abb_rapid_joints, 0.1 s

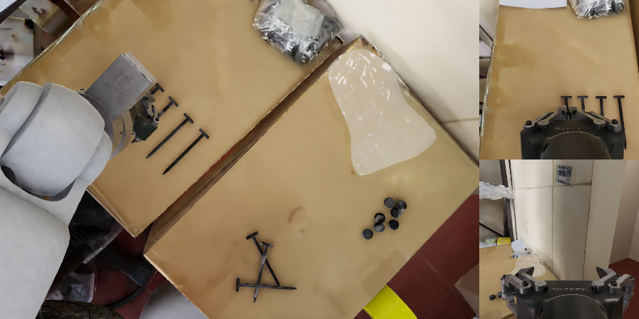R joints -104 59 70 135 42 -33 -22, 420 -334 205, 93 27 -25, 27 -96 0, 102. L joints 142 61 -66 -65 -99 35 26, 650 192 12, 23 -24 -94, -71 -70 1, 3. Camera 596 150 729, -5 -12 -99, 1 -99 12
T_ROB_R: MoveAbsJ [-104.4,58.6,70.5,134.6,42.2,-33.3,-22.3], vmax, fine, tool0;
T_ROB_R: g_MoveTo 101.8;
T_ROB_L: MoveAbsJ [141.7,61.4,-65.8,-64.6,-99.2,34.8,25.8], vmax, fine, tool0;
T_ROB_L: g_MoveTo 2.9;

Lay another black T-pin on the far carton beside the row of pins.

T_ROB_L: MoveAbsJ [141.2,62.1,-64.6,-64.6,-99.9,34.2,25.8], vmax, fine, tool0;
T_ROB_L: g_MoveTo 0.0;
